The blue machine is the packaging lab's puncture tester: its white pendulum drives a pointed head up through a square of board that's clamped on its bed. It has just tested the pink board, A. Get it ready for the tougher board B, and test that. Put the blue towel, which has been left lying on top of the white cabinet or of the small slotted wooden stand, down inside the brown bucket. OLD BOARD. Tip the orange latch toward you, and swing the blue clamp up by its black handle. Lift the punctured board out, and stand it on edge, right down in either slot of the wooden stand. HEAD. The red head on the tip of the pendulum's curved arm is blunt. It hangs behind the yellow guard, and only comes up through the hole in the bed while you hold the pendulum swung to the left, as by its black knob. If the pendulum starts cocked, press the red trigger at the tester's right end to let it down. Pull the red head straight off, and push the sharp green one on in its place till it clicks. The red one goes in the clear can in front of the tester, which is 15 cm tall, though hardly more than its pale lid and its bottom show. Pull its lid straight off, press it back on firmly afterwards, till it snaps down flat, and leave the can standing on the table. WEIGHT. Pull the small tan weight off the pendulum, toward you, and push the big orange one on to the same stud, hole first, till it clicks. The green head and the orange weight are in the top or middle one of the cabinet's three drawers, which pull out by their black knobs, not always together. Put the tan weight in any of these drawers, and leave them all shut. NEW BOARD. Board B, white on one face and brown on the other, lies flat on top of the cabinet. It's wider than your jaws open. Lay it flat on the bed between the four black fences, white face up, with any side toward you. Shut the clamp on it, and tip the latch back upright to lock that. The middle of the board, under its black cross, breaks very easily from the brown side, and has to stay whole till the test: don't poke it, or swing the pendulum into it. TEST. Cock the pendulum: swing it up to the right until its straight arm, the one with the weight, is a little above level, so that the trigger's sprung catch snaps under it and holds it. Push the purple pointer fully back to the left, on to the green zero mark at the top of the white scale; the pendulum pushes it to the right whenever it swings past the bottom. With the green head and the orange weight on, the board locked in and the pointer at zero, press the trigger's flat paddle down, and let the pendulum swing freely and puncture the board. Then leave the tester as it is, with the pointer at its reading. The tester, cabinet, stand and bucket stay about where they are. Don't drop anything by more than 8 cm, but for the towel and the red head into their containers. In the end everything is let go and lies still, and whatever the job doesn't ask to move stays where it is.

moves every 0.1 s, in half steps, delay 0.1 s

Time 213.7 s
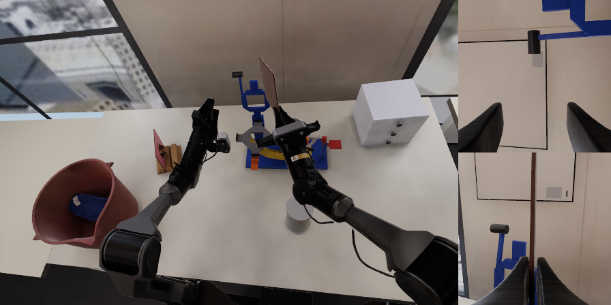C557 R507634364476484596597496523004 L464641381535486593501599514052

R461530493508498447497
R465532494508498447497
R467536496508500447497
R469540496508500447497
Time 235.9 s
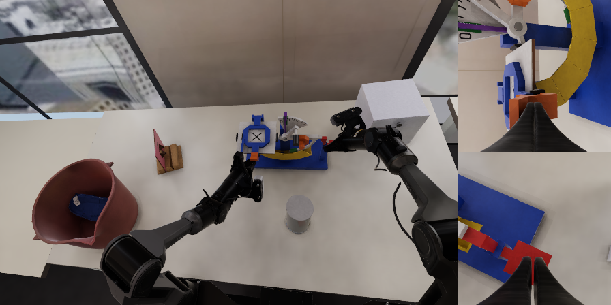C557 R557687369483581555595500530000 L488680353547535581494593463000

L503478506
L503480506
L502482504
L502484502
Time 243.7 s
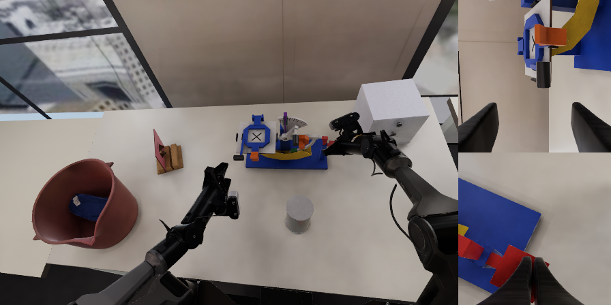C557 R557694371484579559596498529000 L468668338536533587496594466059

R497512490
R496502497
R496500497
R496502497
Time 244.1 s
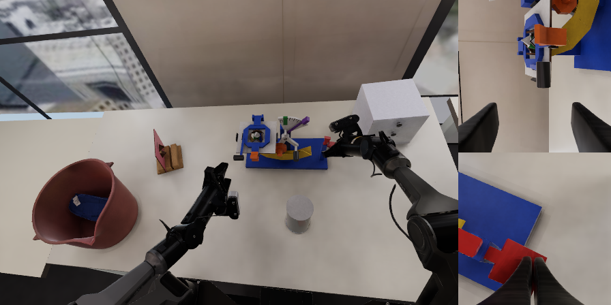C557 R557696370484580557596499529000 L468668338536533587496594466059

R496502497
R498502496
R498500496
hold
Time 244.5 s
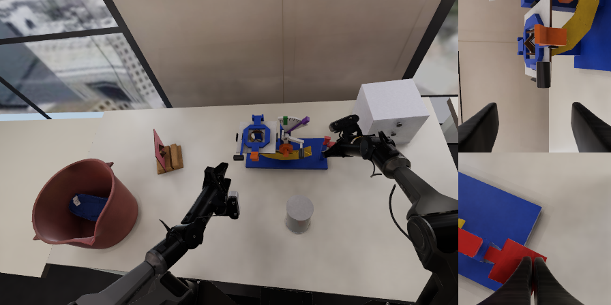C557 R557696370484580558596498529000 L468668338536533587496594466059

hold
hold
hold
hold
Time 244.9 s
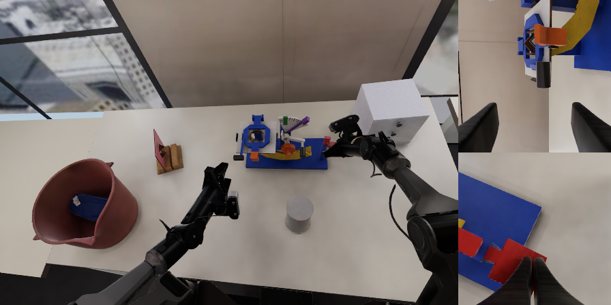C557 R557696370484580558596498529000 L468668338536533587496594466059

hold
hold
hold
hold
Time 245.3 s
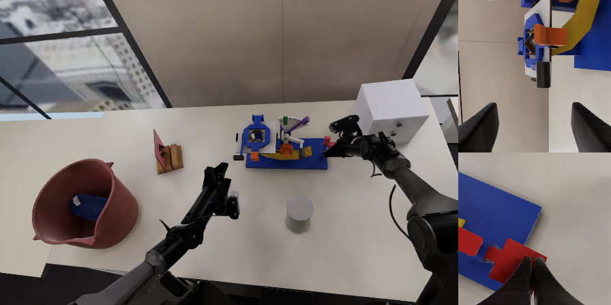C557 R557696370484580558596498529000 L468668338536533587496594466059

R500480498
R503458494
R506426485
R510396485
R514382482506502501540
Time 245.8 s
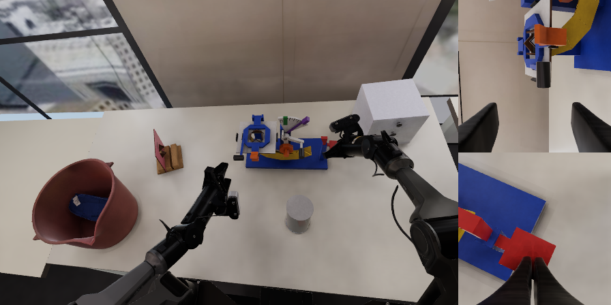C557 R557692366483583553595500530000 L468668338536533587496594466059

R518374484510502501540
R522376495516504502540
R522388501518504502528
R524416511518506500514
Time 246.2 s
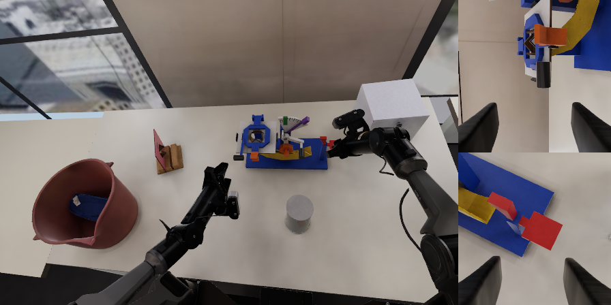C557 R556680359482585549595501533051 L468668338536533587496594466059

R522436519516506500500
R523446523516508500500
R521450526518506500500
R521452526518506500500
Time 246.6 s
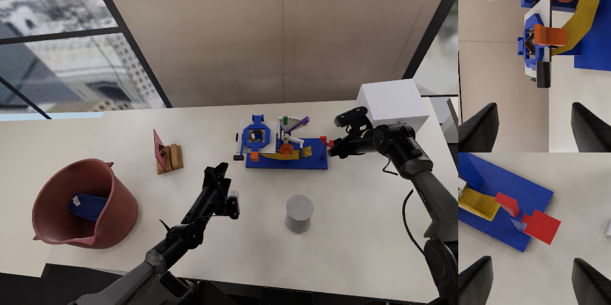C557 R556677358482586549595501533059 L468668338536533587496594466059

R519452526518506502500
R517456524516506502500
R510468517512504501500
R505484509508502499500
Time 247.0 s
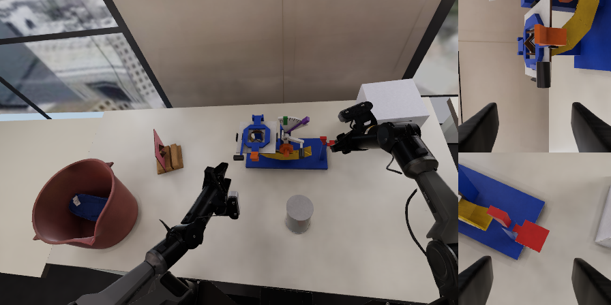C557 R558672361483583554595500530059 L468668338536533587496594466059

R502494504
hold
hold
hold
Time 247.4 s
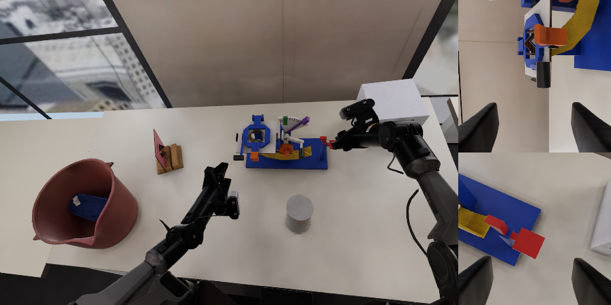C557 R559671362483581556595499530059 L468668338536533587496594466059

hold
hold
hold
hold
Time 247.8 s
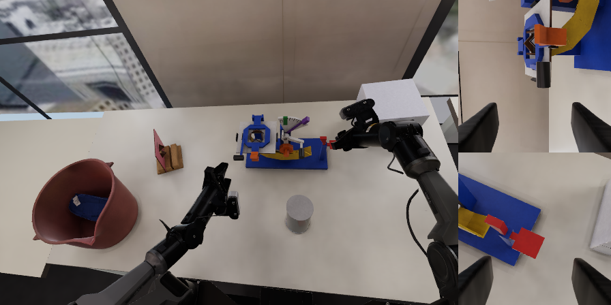C557 R559671362483581556595499530059 L468668338536533587496594466059

hold
hold
hold
hold
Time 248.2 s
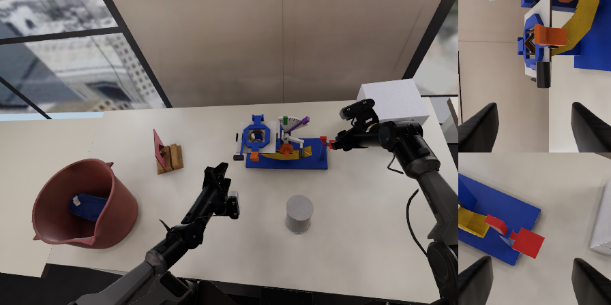C557 R559671362483581556595499530059 L468668338536533587496594466059

hold
hold
hold
hold
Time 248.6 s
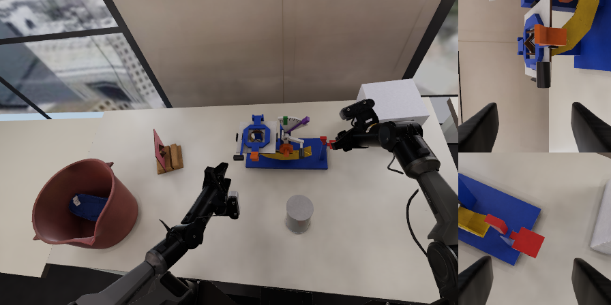C557 R559671361483581556595499530059 L468668338536533587496594466059

done
